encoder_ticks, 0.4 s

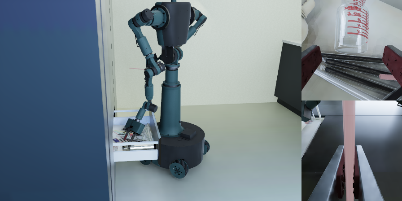R joints 123 -125 131 52 32 -109 -22, 305 2 419, -28 96 0, -1 0 100, 5. L joints -62 -95 112 -41 72 57 -157, 100 502 44, 10 62 -77, 97 -24 -6, 61. Base. Camera -982 1769 943, 54 -77 -34, -82 -57 0
3453,628,3543,2640,2415,803,1800,5,1339,967,3320,1582,2871,2693,263,61,0,0,2048

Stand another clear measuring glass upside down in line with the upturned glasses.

3453,628,3543,2640,2415,803,1800,3,1293,993,3339,1692,2896,2641,186,61,0,0,2048
